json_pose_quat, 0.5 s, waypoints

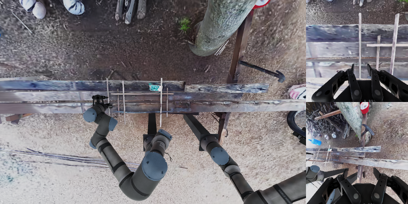R 288 -575 400, 32 38 -87, 12 -93 -36, 87. L 372 608 60, -1 0 -100, 0 -100 0, 48. Camera 618 251 1147, -21 -1 -98, -1 -100 1
{"right": {"position": [0.288, -0.575, 0.400], "rotation": [0.190, -0.967, -0.028, -0.169], "gripper": 0.087}, "left": {"position": [0.372, 0.608, 0.060], "rotation": [0.001, -1.000, 0.002, 0.003], "gripper": 0.048}}

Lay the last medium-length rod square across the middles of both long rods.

{"right": {"gripper": 0.088}, "left": {"position": [0.372, 0.608, 0.017], "rotation": [0.002, -1.000, 0.002, 0.007], "gripper": 0.047}}
